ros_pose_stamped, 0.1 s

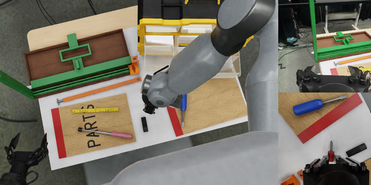R 308 -84 27, 6 9 -99, -86 51 -1, 17. L 286 322 169, 78 -24 -58, -27 -96 3, 89. Camera 120 1 1197, 20 -5 -98, -25 -97 0
right_pose: {position: {x: 0.3076, y: -0.0841, z: 0.0270}, orientation: {x: -0.496, y: 0.867, z: 0.025, w: 0.050}}
right_gripper: {position: 0.0169}
left_pose: {position: {x: 0.2861, y: 0.3222, z: 0.1694}, orientation: {x: 0.882, y: -0.115, z: 0.451, w: 0.078}}
left_gripper: {position: 0.0894}

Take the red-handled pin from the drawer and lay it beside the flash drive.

right_pose: {position: {x: 0.3077, y: -0.0838, z: 0.0200}, orientation: {x: -0.497, y: 0.866, z: 0.025, w: 0.050}}
right_gripper: {position: 0.0000}
